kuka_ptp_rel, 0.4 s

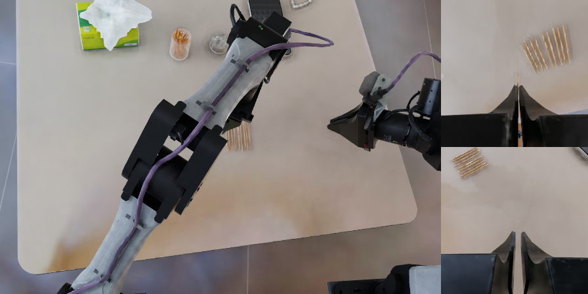R joints -7 88 43 -8 -53 -45, 340 -201 77, 46 75 -48, 85 -53 -1, 7. L joints -36 135 120 -74 0 -11, 343 25 51, 1 -1 -100, -41 -91 0, 1. Camera 0 203 859, 34 -19 -92, -7 -98 18

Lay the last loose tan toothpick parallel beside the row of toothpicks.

R: GRIP(6.4)
L: PTP_REL {A1 0.27, A2 2.27, A3 0.30, A4 1.51, A5 -0.08, A6 -14.19}
L: GRIP(0.0)
